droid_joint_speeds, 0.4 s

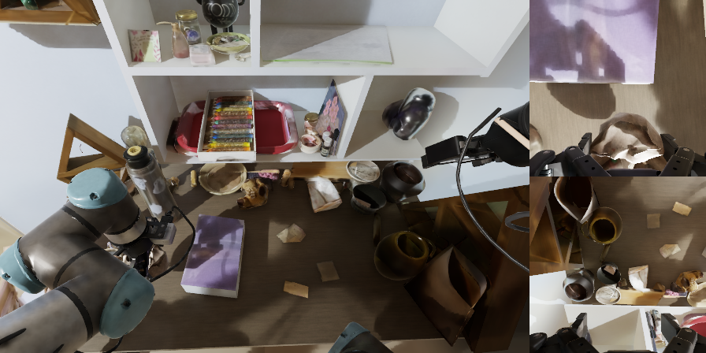R joints 46 -127 110 -94 -70 -41, 373 -356 426, 49 1 -87, -2 100 -1, 88. L joints 58 -106 137 -121 -90 -116, 344 250 105, 0 0 -100, -100 9 1, 83. Camera 77 -8 742, 65 -5 -76, -5 -100 2

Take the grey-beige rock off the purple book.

[0.00, 0.00, 0.00, 0.00, 0.00, 0.00, 0.00, 0.00, 0.22, 0.16, -0.38, 0.00, 0.00, 0.51]
